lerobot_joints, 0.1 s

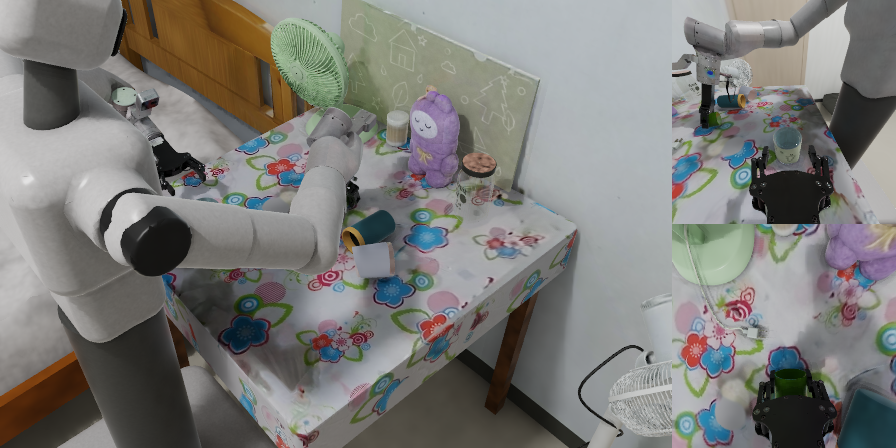R joints 57 5 -61 -56 98 55 -47, 557 17 29, 32 20 -93, 30 -95 -11, 51. L joints -69 75 117 -85 -69 -43 -67, 283 216 99, -3 -97 -24, -100 3 0, 69. Camera -226 -830 1000, 49 55 -68, 74 -67 0
{"right_j1.pos": 56.8, "right_j2.pos": 4.5, "right_j3.pos": -60.8, "right_j4.pos": -56.2, "right_j5.pos": 98.5, "right_j6.pos": 55.3, "right_j7.pos": -47.5, "right_grip.pos": 73, "left_j1.pos": -69.2, "left_j2.pos": 75.3, "left_j3.pos": 116.9, "left_j4.pos": -84.5, "left_j5.pos": -68.8, "left_j6.pos": -43.1, "left_j7.pos": -66.5, "left_grip.pos": 99}

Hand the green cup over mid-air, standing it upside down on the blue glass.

{"right_j1.pos": 57.0, "right_j2.pos": 4.3, "right_j3.pos": -60.8, "right_j4.pos": -56.0, "right_j5.pos": 98.6, "right_j6.pos": 55.4, "right_j7.pos": -47.6, "right_grip.pos": 15, "left_j1.pos": -69.2, "left_j2.pos": 75.3, "left_j3.pos": 116.9, "left_j4.pos": -84.5, "left_j5.pos": -68.8, "left_j6.pos": -43.1, "left_j7.pos": -66.5, "left_grip.pos": 100}
